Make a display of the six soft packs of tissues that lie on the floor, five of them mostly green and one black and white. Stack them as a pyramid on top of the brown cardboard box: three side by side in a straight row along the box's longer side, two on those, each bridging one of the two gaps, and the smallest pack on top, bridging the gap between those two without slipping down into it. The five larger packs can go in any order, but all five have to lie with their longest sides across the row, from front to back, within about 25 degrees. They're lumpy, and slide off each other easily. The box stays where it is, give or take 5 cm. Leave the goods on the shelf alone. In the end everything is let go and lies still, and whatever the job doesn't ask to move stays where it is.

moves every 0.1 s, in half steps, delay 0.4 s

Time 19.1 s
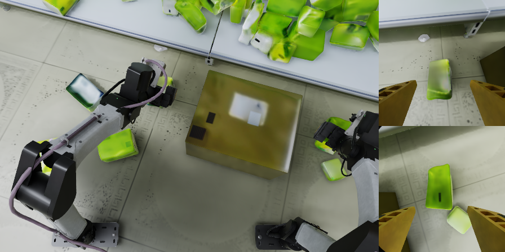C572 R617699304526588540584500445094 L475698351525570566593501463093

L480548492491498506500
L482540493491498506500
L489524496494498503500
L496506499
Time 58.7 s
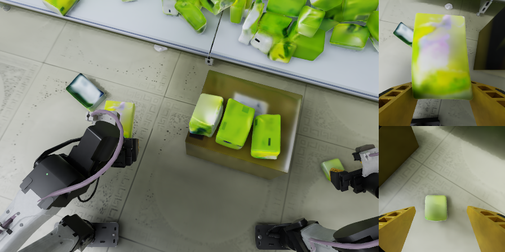C572 R623705285484579560595496531093 L454671295506582556600497494075

R472506505508496513500 L554448518514496497490
R476504504508496511500 L560446515514496497490
R485500505507496507500 L577442518513500495490
R491498504505498503500 L556452516511498496490
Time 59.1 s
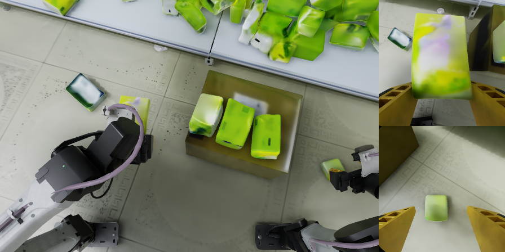C572 R622706285484579560595496531093 L464666296508582556600497491075

R496500501 L556454514511498496490
L563452512512500498490
L580450513511502496490
L559458513511500496490
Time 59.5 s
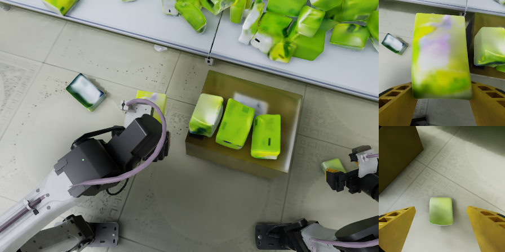C572 R620706286480576562595499532093 L475662297511582557599496487075

L559462511511500496490
L567460510509502496490
L583456509511504496490
L565466508509502496490
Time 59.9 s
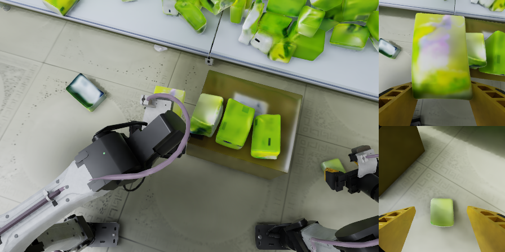C572 R619706286479575563595500532093 L486658297514582556598495483075

L564472506509504496490
L571472507507506497490
L583474507507510495490
L568482503507508495490
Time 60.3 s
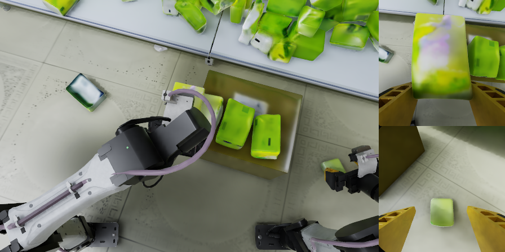C572 R619706286479575563595500532093 L498655298517582555597494478075

L555496502503510495490
L545502504503510495490
L546504506503510495490
L537502503504510497490
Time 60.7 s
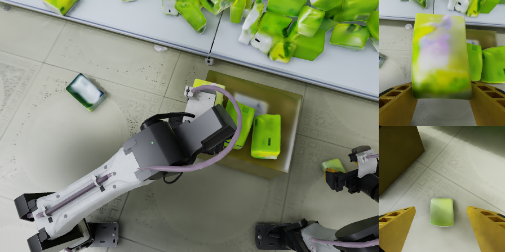C572 R619706286479575563595500532093 L509653299521581555596493474075

L527504505504506497490
L522500506504504497490
L516502509
L514508508
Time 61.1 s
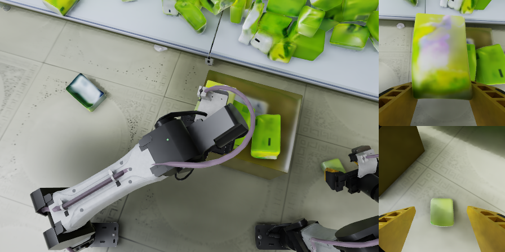C572 R619706286479575563595500532093 L515657300523582552595492470075

L514510508502502500490
L507518507
L508522509
L504518509
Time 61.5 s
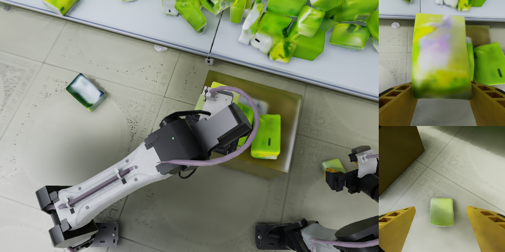C572 R619707286479575562595500532093 L517658300525582551594491468075

L502510510
L500506510
L500506508
L500504508
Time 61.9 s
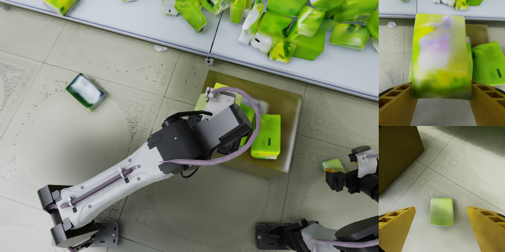C572 R619707286479575562595500532093 L519659300527582550593489466075

L501504508
L500504508
L500504508
L497504507
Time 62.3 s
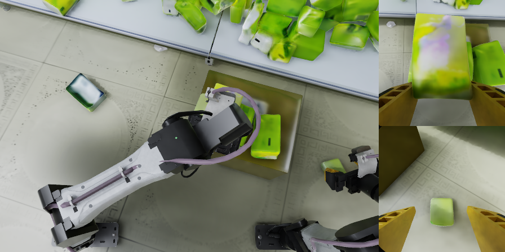C572 R619707286479575562595500532093 L519660300527583549593489466075

L497500507
L497498505
hold
hold
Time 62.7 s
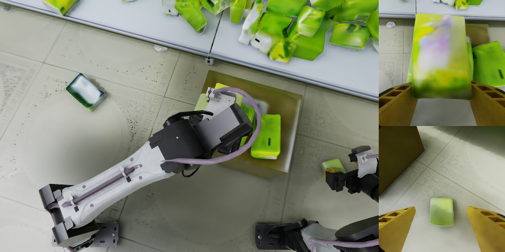C572 R619707286479575562595500532093 L519661300527582550593490466075

hold
hold
hold
L500504498
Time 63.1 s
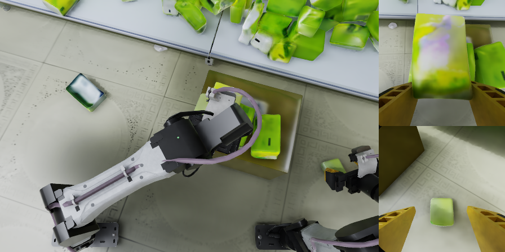C572 R619707286479575562595500532093 L519661301526582551594491467075

L499510496
L497510494500502500490
L495506495
L495504493
L492506489
L492504487
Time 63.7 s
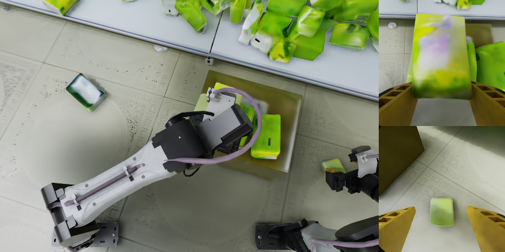C572 R619707286479575562595500532093 L519663301526582551594491467075

L492502487
L492502487
L492502487
L492502487
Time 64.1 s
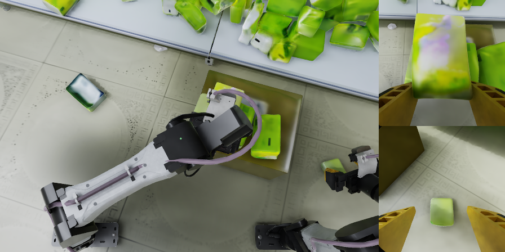C572 R619707286479575562595500532093 L520664302527581553594491467075

L492502487
L494502489
L496502491
L499500492
L500500492
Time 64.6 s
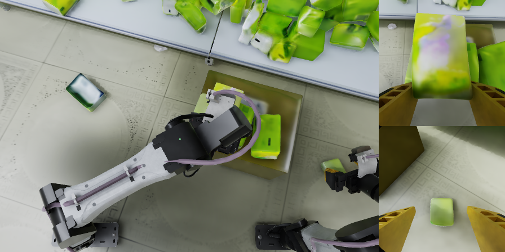C572 R619707286479575562595500532093 L519664302527581553594491466075

L501500494
L501500494
L501498496
L501500496
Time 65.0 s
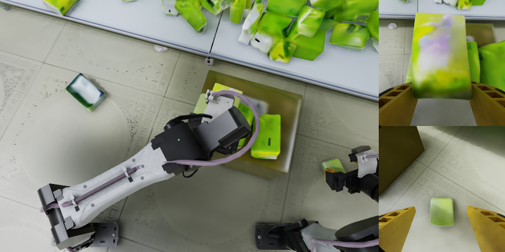C572 R619707286479575562595500532093 L519664302526581553594491466075

hold
hold
L502500498500500500520
L502498500500500500520
L502498500500500500517
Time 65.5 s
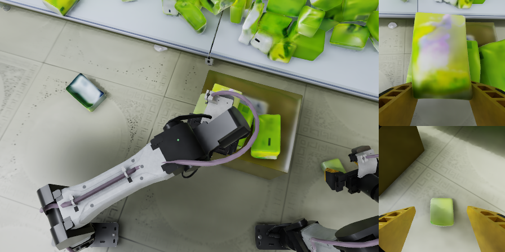C572 R619707286479575562595500532093 L518664301526581552594492466075

L505492505
L505480507
L505470507
L508452511506498497500
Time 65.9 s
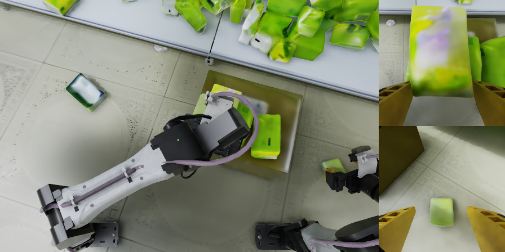C572 R619707286479575562595500532093 L518665300526583550594492466093

L513446514507498497500
L517440523513498495500
L517436534519496494500
L504434532524492496500
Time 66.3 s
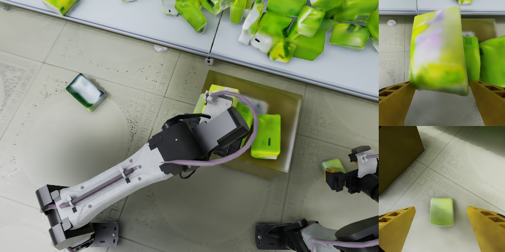C572 R619707286479575562595500532093 L517662299526583550593492466093

L489434527522488500500
L459454530519480505500
L438470540517472503500
L437484534511474504500
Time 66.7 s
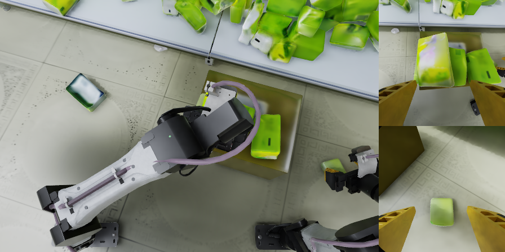C572 R619707286479575562595500532093 L519651301530579553593488466093

L422486539511470502500
L410486543512468500500
L403492547512466500500
L422490539510472500500
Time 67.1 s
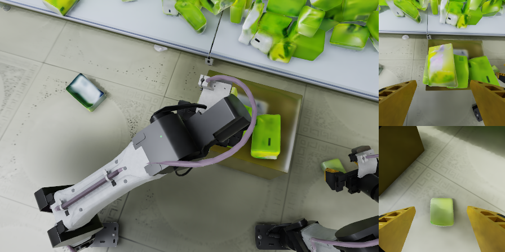C572 R619707286479575562595500532093 L515646304524576560595492471093

L426498538510474500500
L426506540510474500500
L412514543509470502500
L427504536508474500500
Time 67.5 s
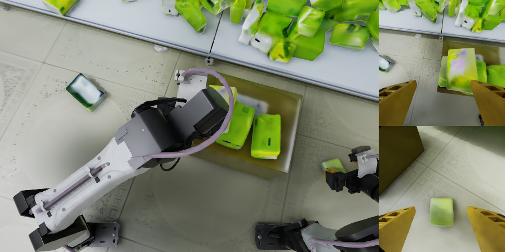C572 R619707286479575562595500532093 L502647309515576564598494484093

L427506536508474500500
L426510538510474500500
L412518541509470502500
L429510532509476504500
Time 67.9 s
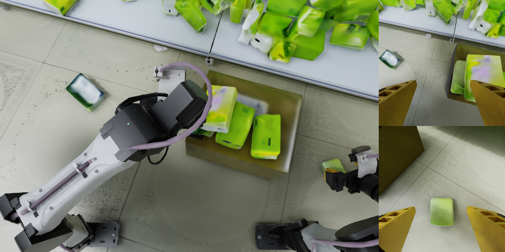C572 R619707286479575562595500532093 L492651314507575566600495495093

L431512531509476504500
L427514534511476502500
L414522539509472504500
L426514530507476505500
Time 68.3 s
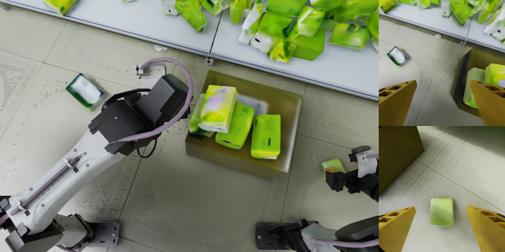C572 R619707286479575562595500532093 L481655320499574567600495507093

L430516529507476505500
L429520532509474502500
L415526534509472504500
L430518527509476504500
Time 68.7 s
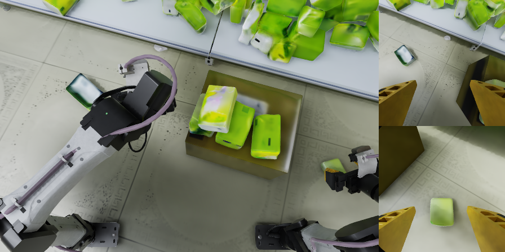C572 R619707286479575562595500532093 L471660325491573568598496517093

L430520526509476506500
L428522528509476506500
L416530530507472507500
L429520524507476507500
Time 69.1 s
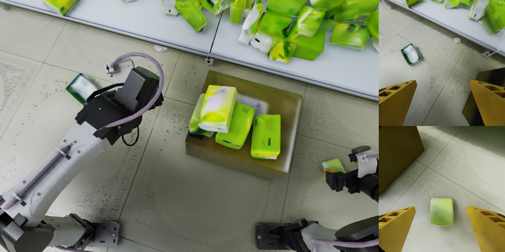C572 R619707286479575562595500532093 L461666329483572567596496528093

L433524523507476507500
L430532526507476507500
L418544528506472509500
L431536521502476510500
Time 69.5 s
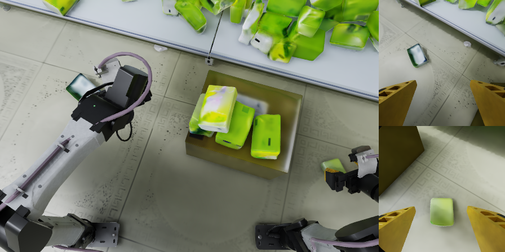C572 R619707286479575562595500532093 L451672334475571566593497538093

L433544521502476510500
L431554525502476510500
L421568525500472512500
L434558519498476511500
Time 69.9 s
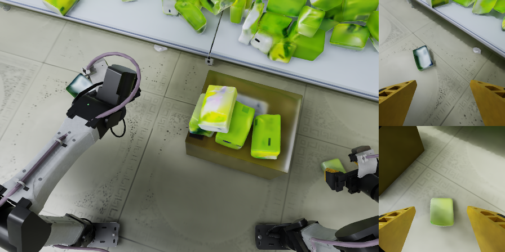C572 R619707286479575562595500532093 L442677338468568566588496547093

L436558516498476511500
L434558519500474512500
L426568520500472512500
L435562512498476513500
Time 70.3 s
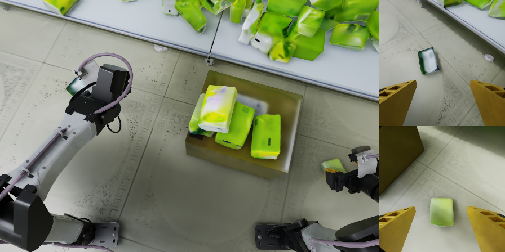C572 R619707286479575562595500532093 L434682341462566564584495555093

L444556506498478513500
L452548505500478512500
L456548504500480510500
L460544502498482511500
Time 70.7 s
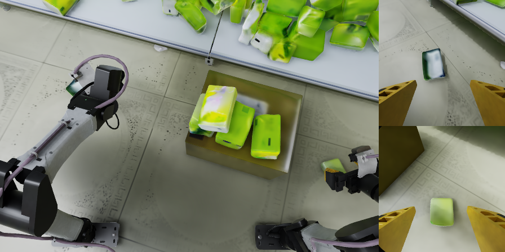C572 R619707286479575562595500532093 L425692345453565560577497564093

L467540500498486511500
L473536499498488509500
L477534496498490509500
L477532496498490509500
